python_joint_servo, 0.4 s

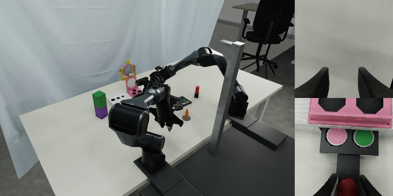R joints 24 128 -88 -35 41 75, 380 46 29, 50 0 -87, -1 -100 0, 20. L joints -64 47 -25 -5 58 15, 58 150 105, 8 -26 -96, -95 -31 0, 30. Camera -481 634 722, 69 -48 -54, -58 -82 0
right.servo_j([0.418, 2.240, -1.537, -0.612, 0.720, 1.307])
right.gripper.move(0.020)
left.servo_j([-1.113, 0.817, -0.429, -0.090, 1.007, 0.260])
left.gripper.move(0.030)

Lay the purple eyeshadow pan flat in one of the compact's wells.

right.servo_j([0.529, 2.149, -1.360, -0.697, 0.714, 1.510])
right.gripper.move(0.008)
left.gripper.move(0.031)
